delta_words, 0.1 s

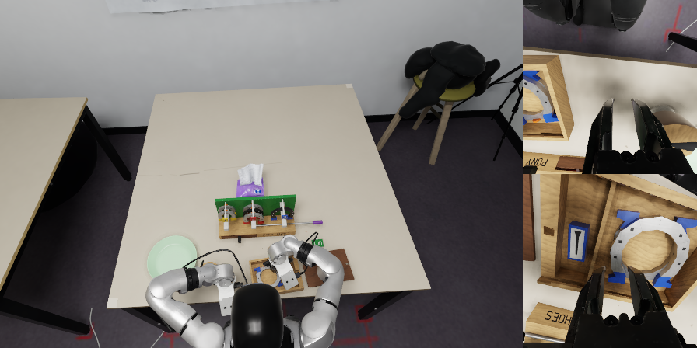R 47 1100 342, 0 100 0, -89 0 -45, 23. L -124 1086 268, 0 100 1, -99 1 -17, 19. Camera 1150, -1 82 57, 100 1 0

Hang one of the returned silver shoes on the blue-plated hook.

R down 19 away 1 tipaway 0 close 1 L right 0 tipaway 0 open 1
